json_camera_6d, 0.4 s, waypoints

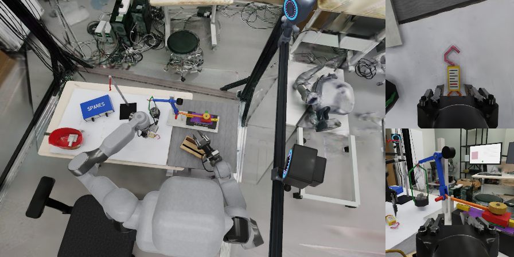R 15 24 1219, -52 -70 49, 85 -49 20, 34. L -307 38 1331, -8 29 95, -33 90 -30, 43. Camera 1294, 1 -36 -93
{"right": {"position": [0.015, 0.024, 1.219], "rotation": [-0.094, -0.519, -0.850, 0.850, -0.487, 0.203], "gripper": 0.034}, "left": {"position": [-0.307, 0.038, 1.331], "rotation": [0.941, 0.337, -0.025, -0.329, 0.896, -0.298], "gripper": 0.043}}

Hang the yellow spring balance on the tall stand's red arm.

{"right": {"position": [0.014, 0.025, 1.219], "rotation": [-0.093, -0.519, -0.850, 0.850, -0.486, 0.204], "gripper": 0.034}, "left": {"position": [-0.307, 0.037, 1.331], "rotation": [0.941, 0.337, -0.025, -0.329, 0.896, -0.298], "gripper": 0.000}}
